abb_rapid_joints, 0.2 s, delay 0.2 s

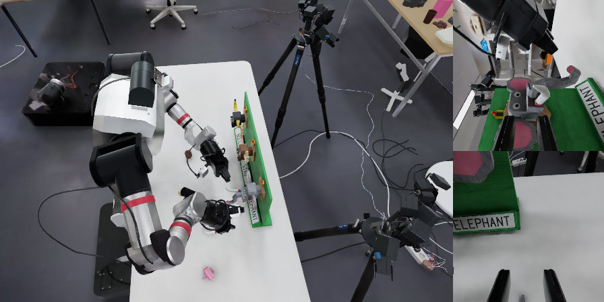R joints -29 -71 66 -124 10 61 8, 301 -268 141, 63 -4 -78, -8 -100 -1, 33. L joints -28 22 -45 -76 155 32 -40, 312 -84 197, 36 -93 -1, -2 0 -100, 22. Camera 231 -695 1285, 7 57 -82, 99 -13 0
T_ROB_R: MoveAbsJ [-28.7,-71.0,65.7,-124.4,10.4,61.5,8.0], vmax, fine, tool0;
T_ROB_R: g_MoveTo 33.0;
T_ROB_L: MoveAbsJ [-28.3,22.0,-45.5,-75.9,155.3,31.6,-40.4], vmax, fine, tool0;
T_ROB_L: g_MoveTo 21.7;

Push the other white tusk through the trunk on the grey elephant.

T_ROB_R: MoveAbsJ [-15.9,-64.4,68.4,-115.6,32.5,56.4,15.2], vmax, fine, tool0;
T_ROB_R: g_MoveTo 34.1;
T_ROB_L: g_MoveTo 22.3;
